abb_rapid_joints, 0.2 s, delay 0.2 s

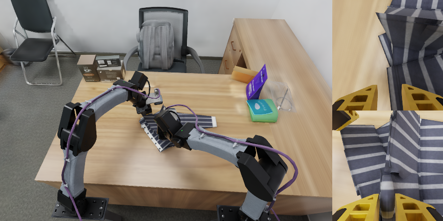R joints 51 105 72 -19 17 39, 331 6 107, 59 27 -76, 18 -96 -20, 11. L joints -23 126 104 -46 12 49, 458 95 88, 26 -34 -90, -94 -29 -16, 21. Camera -72 -22 818, 58 3 -81, 6 -100 0
T_ROB_R: MoveAbsJ [51.1,105.4,71.8,-18.8,16.6,38.9], vmax, fine, tool0;
T_ROB_R: g_MoveTo 11.4;
T_ROB_L: MoveAbsJ [-23.5,125.6,104.2,-46.2,12.3,49.2], vmax, fine, tool0;
T_ROB_L: g_MoveTo 21.0;

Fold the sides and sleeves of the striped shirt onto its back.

T_ROB_R: g_MoveTo 0.0;
T_ROB_L: MoveAbsJ [-24.4,127.9,106.1,-45.2,14.0,51.0], vmax, fine, tool0;
T_ROB_L: g_MoveTo 20.5;
